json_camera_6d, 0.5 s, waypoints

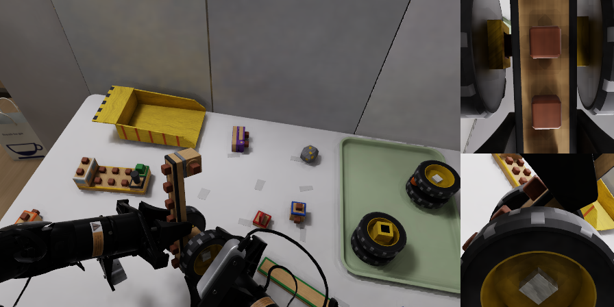R -40 173 581, -57 -38 72, 55 -83 0, 90. L -85 118 578, 80 -3 61, -57 -39 73, 31. Camera 693, 0 -62 -78
{"right": {"position": [-0.040, 0.173, 0.581], "rotation": [-0.604, -0.401, -0.689, 0.553, -0.833, 0.000], "gripper": 0.090}, "left": {"position": [-0.085, 0.118, 0.578], "rotation": [-0.214, 0.922, 0.323, -0.567, -0.386, 0.727], "gripper": 0.031}}

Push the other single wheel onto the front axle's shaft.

{"right": {"position": [-0.044, 0.170, 0.587], "rotation": [-0.605, -0.404, -0.686, 0.557, -0.830, -0.002], "gripper": 0.048}, "left": {"position": [-0.077, 0.121, 0.570], "rotation": [-0.208, 0.921, 0.328, -0.537, -0.388, 0.749], "gripper": 0.000}}
